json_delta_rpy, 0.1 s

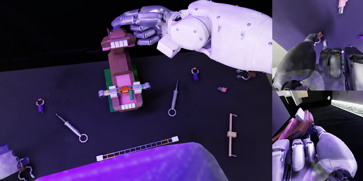R 589 12 337, -9 100 -3, -62 -3 79, 21, tips -46 -77 193, -45 -110 199, -27 -77 97, -7 -80 92, 12 -87 82. L 312 388 42, 21 16 -96, 60 -80 0, 29, tips -47 73 189, -45 115 195, -27 81 96, -7 82 90, 12 88 79. Camera 173 13 798, 42 -6 -91, -13 -99 0

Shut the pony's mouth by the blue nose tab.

{"right": {"position": {"x": -3.3, "y": -0.2, "z": -0.6}, "rotation": {"roll": 0.0, "pitch": -0.5, "yaw": 0.0}, "grip": 0.20, "thumb": {"thumb_x": 0.5, "thumb_y": -0.9, "thumb_z": -0.3}}, "left": {"grip": 0.34}}
